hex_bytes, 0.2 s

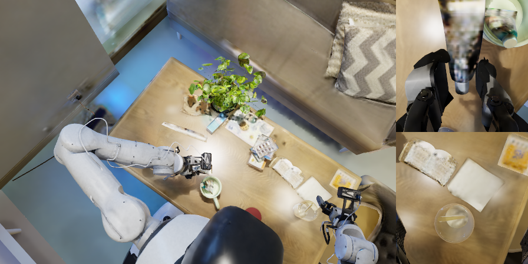R 523 1098 23, 16 75 65, 97 0 -24, 119. L -11 1226 160, 49 87 0, 0 0 -100, 25. Camera 1377, 0 97 26, 100 0 0

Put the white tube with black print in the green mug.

80080080080080080000081D8338138188047F4E1A
